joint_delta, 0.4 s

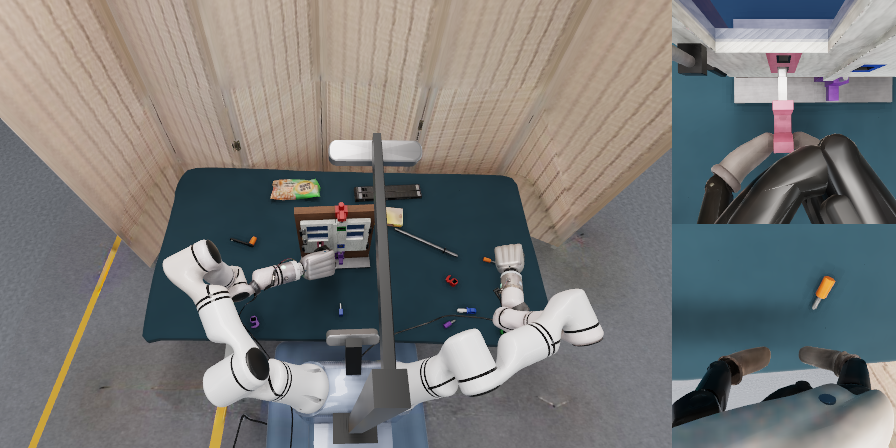R joints 22 -63 9 -94 -43 62 -53, 382 -530 107, 13 -39 -91, 99 0 14, 25, tips 14 95 118, 4 121 150, -8 78 94, -25 82 77, -43 76 77. L joints -71 -70 16 -97 91 60 58, 393 81 149, 35 -1 -94, 2 -100 2, 12, tips 17 97 112, 43 109 138, 34 75 79, 51 74 70, 61 80 51. Camera -129 49 1255, 51 -2 -86, -2 -100 0

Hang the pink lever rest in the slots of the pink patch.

R501500500500500500500499t500500499i500499500l500500500 L500493506532529513470488t500500500i500500500
